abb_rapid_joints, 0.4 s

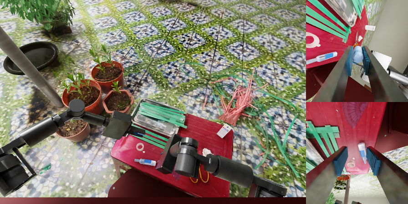R joints 121 -97 20 82 25 -83 7, 253 -42 93, 11 24 -96, -91 42 0, 37. L joints -113 -77 138 -70 -89 55 -18, 352 54 160, -7 -87 -48, 17 -48 86, 17. Torso joints 16. Base. Camera 60 -1 815, 59 0 -81, 0 -100 0
T_ROB_R: MoveAbsJ [120.9,-96.9,19.7,82.0,25.0,-83.4,7.3], vmax, fine, tool0;
T_ROB_R: g_MoveTo 36.7;
T_ROB_L: MoveAbsJ [-112.8,-77.4,138.3,-70.0,-88.9,54.7,-17.8], vmax, fine, tool0;
T_ROB_L: g_MoveTo 16.6;
Set_torso [15.6];
Set_base [0.0,0.0,0.0];

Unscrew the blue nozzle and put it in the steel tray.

T_ROB_R: g_MoveTo 35.6;
T_ROB_L: g_MoveTo 11.4;
Set_base [0.7,2.0,-2.4];
